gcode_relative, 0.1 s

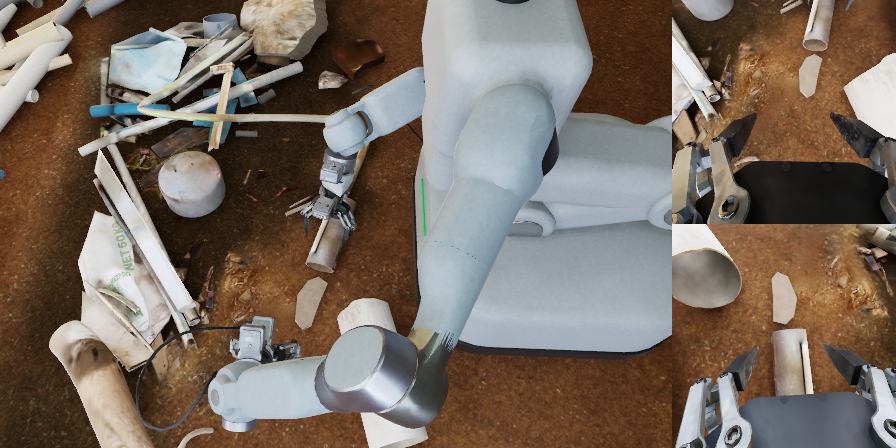R 269 23 93, 16 47 -87, 95 -32 0, 92. L 375 297 150, -3 -57 -82, -100 5 0, 98. Camera 226 683 1304, 1 -51 -86, -100 -2 0

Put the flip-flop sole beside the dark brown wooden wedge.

T1 G91 G1 X2.0 Y8.1 Z-0.8 A0.0 B0.0 C0.0 S93.2
T2 G91 G1 X1.1 Y2.8 Z0.3 A0.0 B0.0 C0.0 S98.7
